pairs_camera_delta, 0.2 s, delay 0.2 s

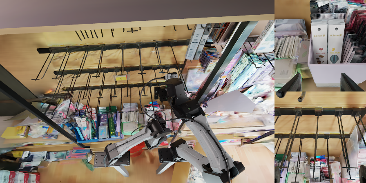R 151 -20 751, -6 -39 92, 100 -8 3, 98. L 107 294 1190, -9 -47 88, 100 -8 6, 47. Camera 1420, -2 -56 -83

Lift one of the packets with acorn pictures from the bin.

R: position x=+0 y=+0 z=+0 | L: position x=-6 y=-28 z=+25 rotation rx=-0.8 ry=+1.4 rz=-0.2 grip=-1
